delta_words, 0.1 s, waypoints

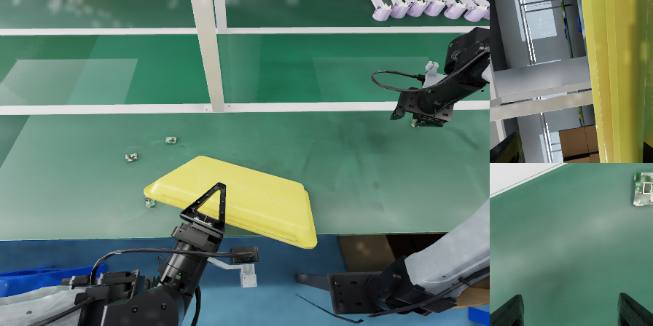R 457 464 373, 11 96 25, 93 -2 -36, 63. L -44 351 107, 36 7 93, -15 99 -1, 68. Camera 552, 1 89 45, 100 -1 0

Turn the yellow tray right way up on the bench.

R right 43 up 10 away 32 tipaway 3 ccw 2 tipright 1 close 1 L right 11 up 27 near 1 tipaway 1 cw 3 tipright 6 open 1
